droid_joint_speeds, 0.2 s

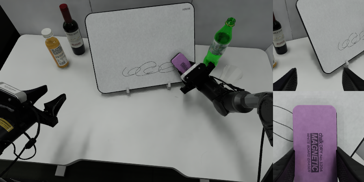R joints 6 120 -51 -32 -46 -17, 481 -181 93, 81 47 -34, 58 -67 46, 47. L joints -21 39 -13 -13 -4 13, 244 219 230, 89 -32 -33, -34 -94 1, 57. Camera 7 -38 685, 51 6 -86, 11 -99 0

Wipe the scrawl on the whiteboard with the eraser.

[0.52, -0.01, 0.07, 0.69, 0.04, -0.33, 0.99, 0.00, 0.00, 0.00, 0.00, 0.00, 0.00, 0.43]
